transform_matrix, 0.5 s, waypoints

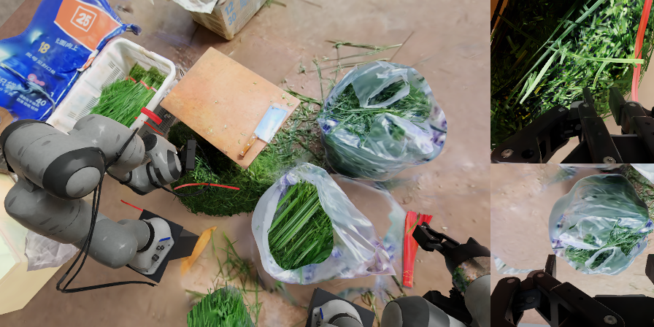R 344 -446 788, 48 -1 -88, 0 100 -1, 88. L 319 400 362, 0 0 -100, -93 -37 0, 22. Camera 213 -133 1444, 19 25 -95, 37 -91 -17
right matrix: -0.876 -0.001 0.482 0.344 -0.006 1.000 -0.008 -0.446 -0.482 -0.010 -0.876 0.788; gripper: 0.088
left matrix: 0.368 -0.930 0.004 0.319 -0.930 -0.368 -0.001 0.400 0.002 -0.003 -1.000 0.362; gripper: 0.022

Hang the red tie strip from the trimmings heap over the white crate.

left matrix: 0.380 -0.925 0.002 0.313 -0.925 -0.380 0.000 0.388 0.000 -0.002 -1.000 0.358; gripper: 0.021
